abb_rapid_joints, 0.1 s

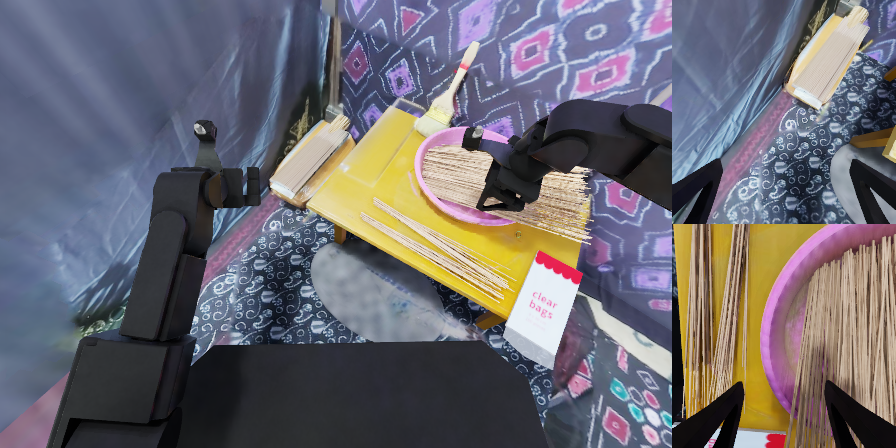R joints -44 51 59 -92 -56 27 69, 534 -256 365, 15 17 -97, 88 -46 5, 61. L joints 9 -11 -7 100 9 8 -65, 579 225 342, 66 0 -75, -1 -100 0, 99. Torso joints 300. Base. Camera 218 26 805, 50 -1 -86, -2 -100 0
T_ROB_R: MoveAbsJ [-44.0,51.2,59.1,-92.0,-56.3,27.2,68.8], vmax, fine, tool0;
T_ROB_R: g_MoveTo 60.9;
T_ROB_L: MoveAbsJ [8.5,-10.5,-7.2,99.8,9.2,8.3,-65.3], vmax, fine, tool0;
T_ROB_L: g_MoveTo 99.2;
Set_torso [300.0];
Set_base [0.0,0.0,0.0];

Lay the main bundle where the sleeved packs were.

T_ROB_R: MoveAbsJ [-48.3,49.1,60.4,-85.5,-57.3,33.4,71.1], vmax, fine, tool0;
T_ROB_R: g_MoveTo 69.6;
T_ROB_L: g_MoveTo 100.0;
